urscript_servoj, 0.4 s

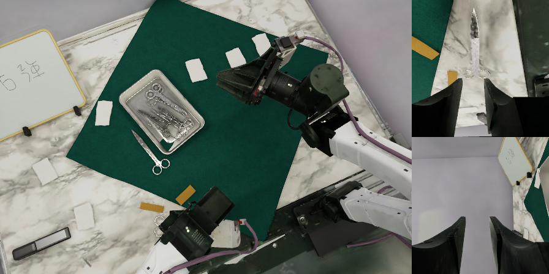R joints 8 77 33 43 -29 90, 367 -140 249, 80 60 -2, -2 -1 -100, 34. L joints -68 93 61 -59 0 45, 120 87 62, -1 1 -100, -92 38 1, 32. Camera 155 -2 774, 21 -9 -97, -40 -91 0
servoj([0.1402, 1.3468, 0.5807, 0.7570, -0.5135, 1.5678]) # right
rq_move(156) # right
servoj([-1.1864, 1.6310, 1.0725, -1.0238, -0.0037, 0.7936]) # left
rq_move(161) # left

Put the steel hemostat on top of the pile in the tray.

rq_move(155) # right
servoj([-1.1839, 1.6488, 1.0183, -0.9539, -0.0063, 0.7957]) # left
rq_move(158) # left
